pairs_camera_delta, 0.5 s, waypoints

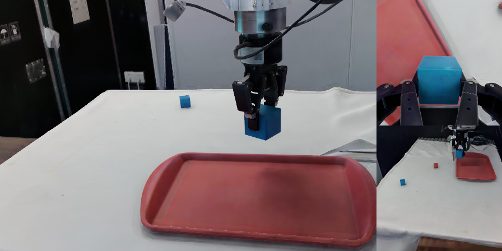R 140 -9 774, 9 92 38, 69 -33 64, 51. Camera 405, -9 -92 -38

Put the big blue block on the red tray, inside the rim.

position x=-26 y=+42 z=-47 rotation rx=+0.1 ry=+0.2 rz=-0.3 grip=-40
